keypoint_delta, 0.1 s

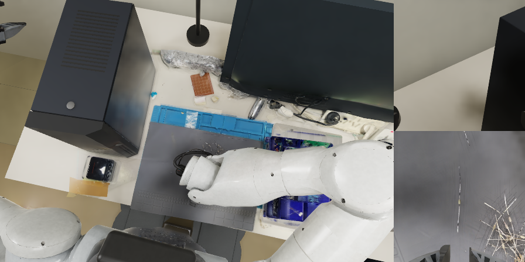R 25 843 36, 0 100 0, 44 0 90, 12. L -452 540 420, 58 57 59, 71 1 -70, 80. Camera 910, 0 97 24, 100 0 0

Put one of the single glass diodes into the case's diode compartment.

R489519506501500505498500496
